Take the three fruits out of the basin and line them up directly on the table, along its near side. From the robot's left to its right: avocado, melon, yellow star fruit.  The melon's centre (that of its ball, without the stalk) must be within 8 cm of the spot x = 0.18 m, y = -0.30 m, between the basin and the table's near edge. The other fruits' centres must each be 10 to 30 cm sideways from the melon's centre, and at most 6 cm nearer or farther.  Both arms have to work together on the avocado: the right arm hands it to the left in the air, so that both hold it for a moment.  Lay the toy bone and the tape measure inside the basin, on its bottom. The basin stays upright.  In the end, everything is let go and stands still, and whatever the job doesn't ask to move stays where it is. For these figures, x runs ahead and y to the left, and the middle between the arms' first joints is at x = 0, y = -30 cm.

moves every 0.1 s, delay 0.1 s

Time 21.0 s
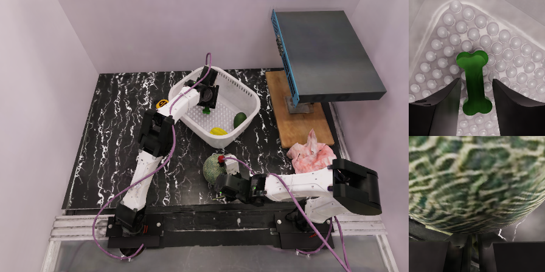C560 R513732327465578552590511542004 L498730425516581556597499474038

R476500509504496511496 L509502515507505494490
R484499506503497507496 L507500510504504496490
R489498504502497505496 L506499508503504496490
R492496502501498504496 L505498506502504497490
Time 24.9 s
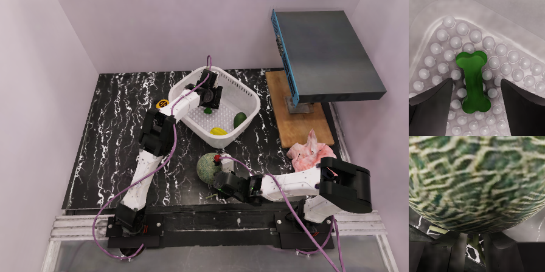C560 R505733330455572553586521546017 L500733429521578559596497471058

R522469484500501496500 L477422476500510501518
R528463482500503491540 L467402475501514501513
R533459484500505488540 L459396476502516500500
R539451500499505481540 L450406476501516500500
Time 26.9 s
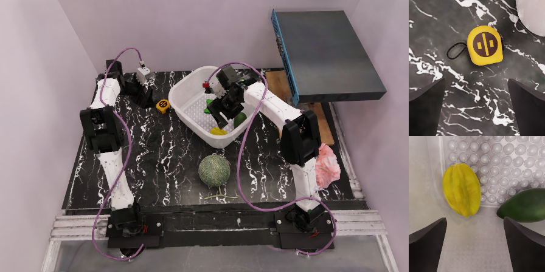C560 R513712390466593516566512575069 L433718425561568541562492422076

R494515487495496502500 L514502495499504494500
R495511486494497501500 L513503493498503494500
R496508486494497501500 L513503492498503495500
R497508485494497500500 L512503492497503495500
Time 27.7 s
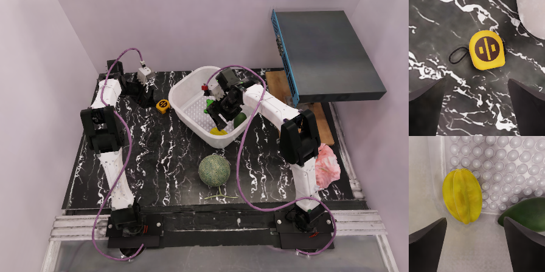C560 R511715391463592515563513576069 L434719426562567542561493421076

R498508484493498500500 L513500493498503495500
R499508484493498499500 L512500493498503495500
R499508484493498499500 L512500493498503495500
R499508484493498499500 L511500494498503496500
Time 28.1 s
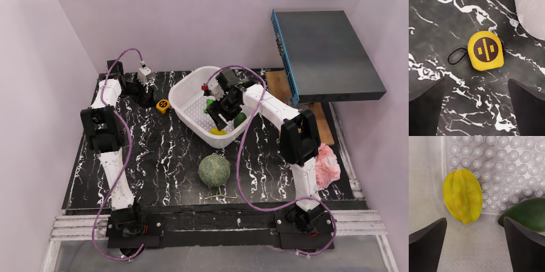C560 R511715391463592515563513576069 L434719426562566542561492421076

R499508484493498499500 L510500494498502496500
R499508484493498499500 L510501494498502496500
R499508484493498499500 L510500494498502496500
R500507486494499499500 L510500494498502496500
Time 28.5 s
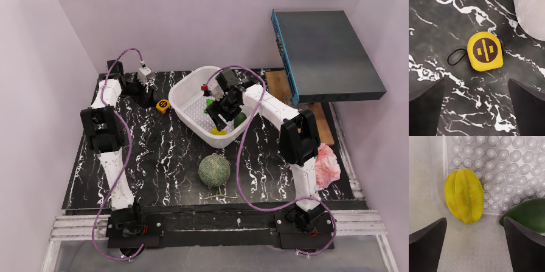C560 R511715390463592514563514577069 L435719426563566542561492421076

R501506489496499499500 L510500494498502497500
R503504492497500499500 L509500494498502497500
R503503493 L509500494498502497500
R502501495 L509500494498502497500
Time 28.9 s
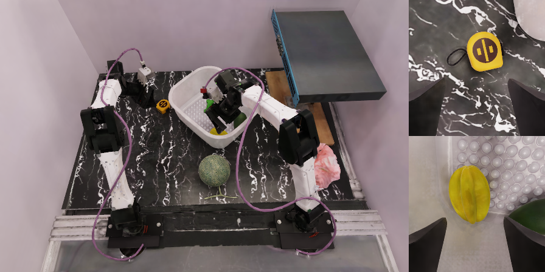C560 R511716388463592511562516577069 L435719426563566542561492421076

R502501495 L509500494498502497500
R502501495 L509500494498502497500
R502501495 L509500494498502497500
R502501495 L508500495498502497500
R502501495 L505499496
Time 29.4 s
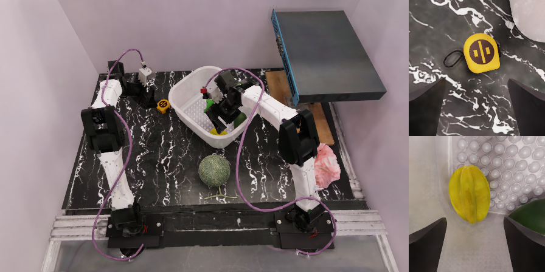C560 R511717388463592511562516577069 L436719425564565541559491420076

R502501496 L502499497
R501499497 L501499497
R501498498 L501500497
R500498498 L500500497
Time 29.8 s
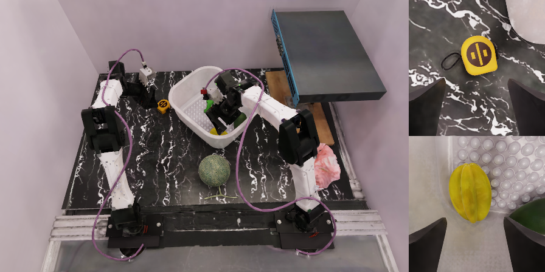C560 R511717387464593510562516577069 L437719425565564540559490420076

R500498498 L500500497
R496507498 L505507499498498499500
R493516498 L509515501498497499500
R490523499 L513521504498495499500
R488526503 L514521508499494499500
R488525507 L511519513501494500500
R490524507 L507518514501495501500
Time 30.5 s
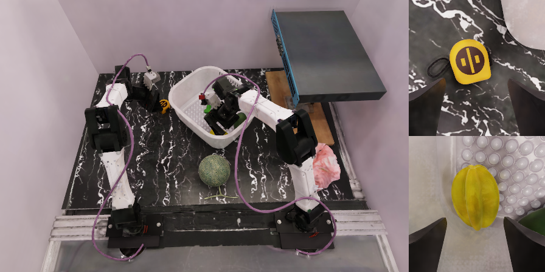C560 R509723385464593507561517577069 L442725424567564539559486421076

R491519507 L503519514501495502500
R491516507502502501500 L502521512500495502500
R493510507502502501500 L502521509499496502500
R495506507502502501500 L501519508499496502500
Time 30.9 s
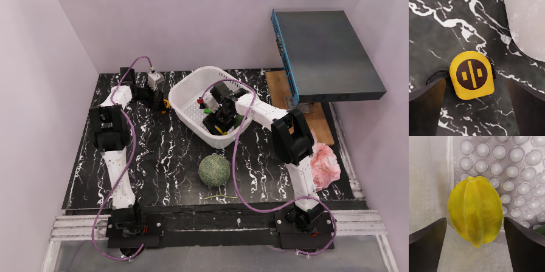C560 R508729385464593507561518577069 L445728427567562541560487421076

R497503507502502501500 L499514507499497502500
R497502506502502501500 L497511505499496503500
R497502506 L496508504499496503500
R497502505 L495507504499497503500
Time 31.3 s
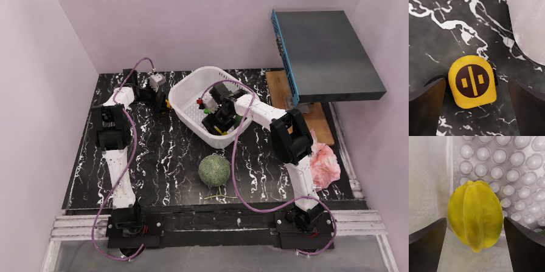C560 R507730385464593507561518578069 L446731427567562541560487421076

R498502505 L495506503499497502500
R498502505 L495506503499497502500
R498502505 L495506503499497502500
R498502505 L495506503499497502500
R498502505 L495506503499497502500
R498502505 L495506503499497502500
R498502505 L496506503499497502500
R498502505 L496505502499498502500
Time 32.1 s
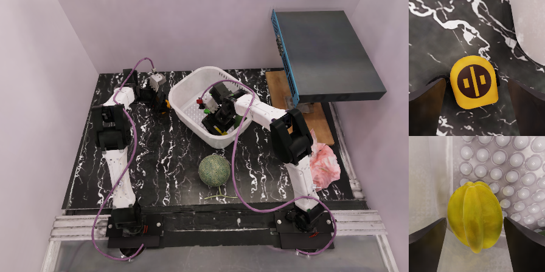C560 R507730385463593508561518577069 L446731428566563542562487422076

R499502503 L497503502
R500502502 L498501501
R501500502
hold
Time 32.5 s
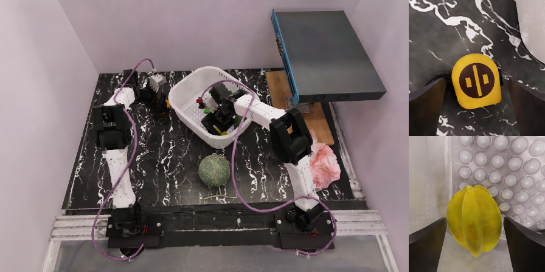C560 R506730386463592509562518577069 L445733428565564542563487423076

hold
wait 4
R501500501501500500460 L500499501500500500460
R501500501501500500460 L500499501500500500460
R500500501500500500460 L500499501500500500460
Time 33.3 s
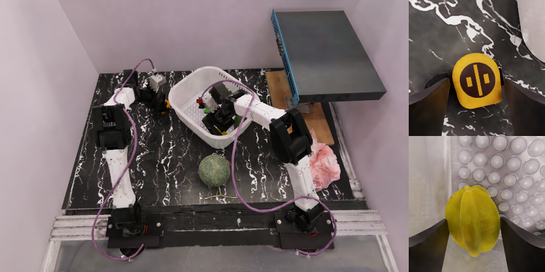C560 R506730386463593509562517577058 L445733428564564542563487423061

R501500500500500500460 L500499501501500500460
R501500500500500500460 L500499501501500500460
R501500500500500500460 L500499501501500500460
R500484503 L499483504
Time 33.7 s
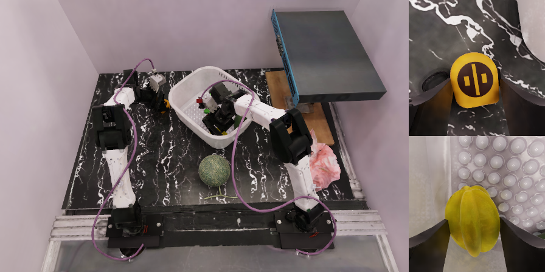C560 R506730386463592509562517577057 L445733428564564542563487423056

R500468506 L499467507
R498441509502501499490 L494442511502497501490
R496419511505502499490 L489421513504495502490
R501408501506503498490 L488411508504490503490
R509409489504505496490 L489404501503486504490
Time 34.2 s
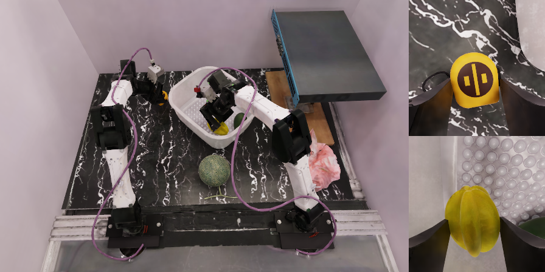C560 R503714392461591515562514577057 L444720433562564545565491425056

R526426464501506494490 L509407490499479504490
R540436446500507493490 L527403483497474504490
R556458429498507493490 L553416476495470503490
R563463425501507496490 L572431472495468502490
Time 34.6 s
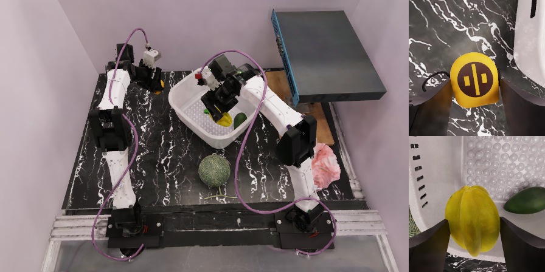C560 R508695385466592519566509574057 L445702433549570553578492438056

R562483428502506499490 L576459469495464500490
R557502437503505501490 L570480469495461500490
R549528452502504503490 L558501473498457499490
R544545463501504504490 L551511480503456499490
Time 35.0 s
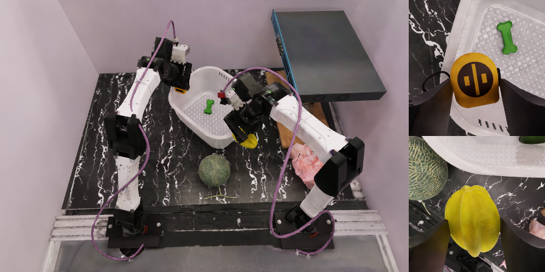C560 R529693360472594517570508571057 L474695423532577555591491459056

R541555475500505506490 L544518483508455498490
R536558481500505509490 L542518486514455497490
R525555490502503511490 L539518488520455496490
R516554496504501511490 L537521489524456496490
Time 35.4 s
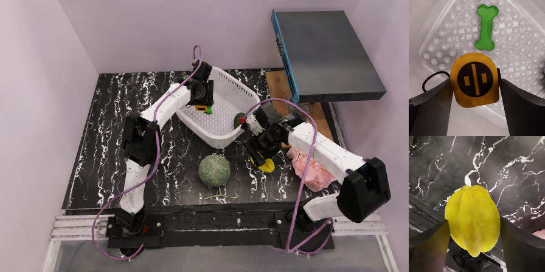C560 R546714347474596512576513563057 L493712411508581558600496492056

R503541505506498510490 L526525495524462496490
R496531511508497509490 L517531501523467496490
R491517515508496508490 L503532508518476497490
R491513514507497506490 L493527512514482498490
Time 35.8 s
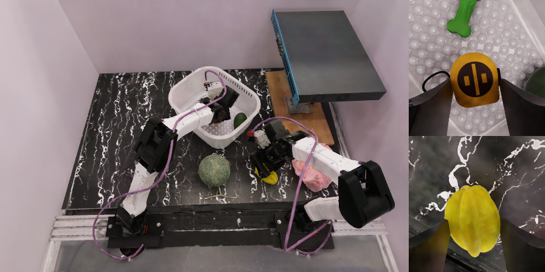C560 R551729343470595512577517561057 L506724404491573568598495518056

R493507510505497504490 L491513515511488498490
R495502507504497504490 L494502515511491498490
R497501504502498502490 L495497513509493499490
R498501502501498502490 L493498509507494501490
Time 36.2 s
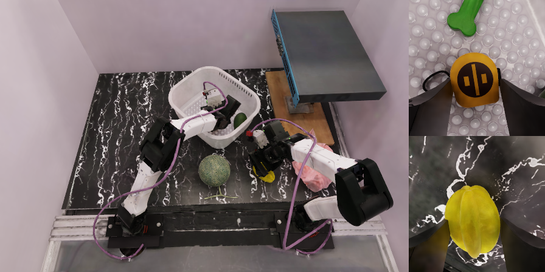C560 R549731346467593515576517563057 L506732405486569571596491527056

R499501501 L492496507505495501490
R499501501 L492496506505496502490
L492496506505496502490
L492496506505496502490
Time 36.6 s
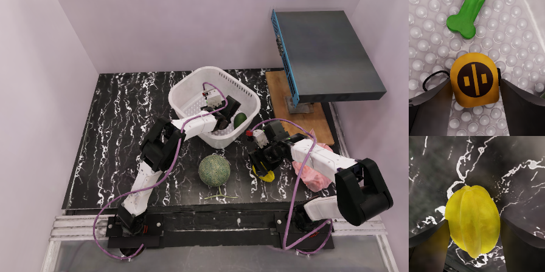C560 R549731346466593516576517563057 L506732406486568572596490528056

L492496506504496502490
L491496505504496502490
L491496505504496502490
L491496505504496502490
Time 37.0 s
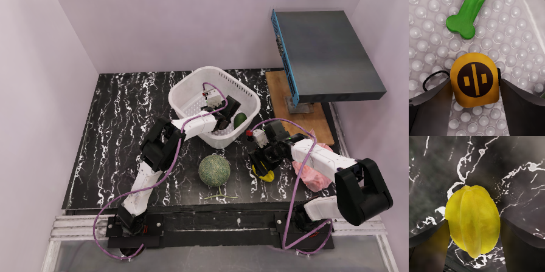C560 R549731346465592516575518564057 L506732406486568572595490528056

L491496505504496502490
L491496505504496502490
L492496505504497502490
L494496504503498502490
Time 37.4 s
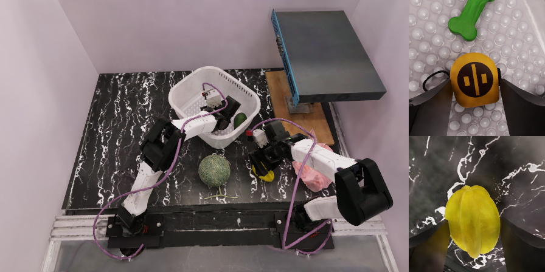C560 R549731347465592516575518564057 L505732406484567573595490529056

L495496503
L496497502
L497497502
L497497502
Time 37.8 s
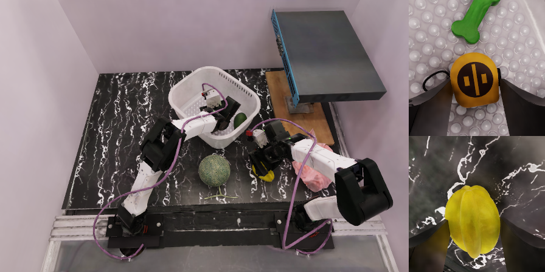C560 R549731347465592516575518564057 L505732407483565574595491530056

L497497502
L497497502
L497497502
L497497502
L498497502
L498497501
L499497501
L500497500
L500497500
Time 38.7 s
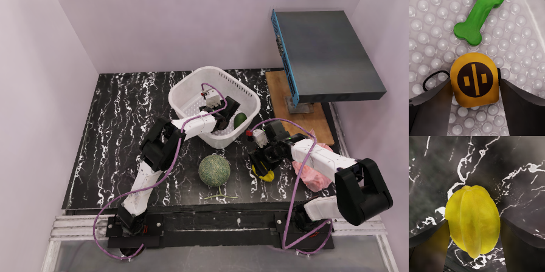C560 R549731347465592516575518564057 L504732407482565574595491531056

R500501499500500499529 L500497500500500500522
R501501499500500499529 L500497500500500500522
R501501499500500499527 L500497500500500500521
R500498501 L500498500
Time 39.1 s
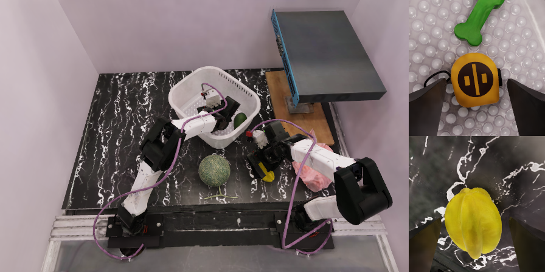C560 R549732346465593515575518564083 L504732407482565574595491531075

R499495503 L501498500
R499495503 L501498500
R499495503 L501498500
R499495503 L500488498
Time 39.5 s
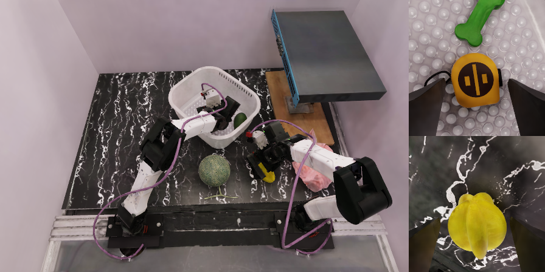C560 R549733346465593514575518564084 L504732407482565574595491531076

R499495503 L499479497
R499495503 L499457496496507500500
R499495503 L499434495492512501500
R502481502 L501413493486524501500
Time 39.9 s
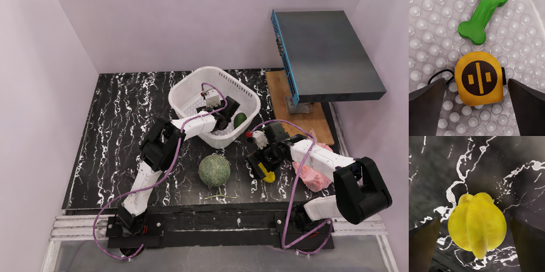C560 R549733346465593514575518564084 L503731406481566572595494530076

R506466502502501499500 L502402488481535500500
R496445509505510494482 L491413470478544501500
R485429517509518489482 L480433452475550503500
R474425525514527485486 L467453433475554503500
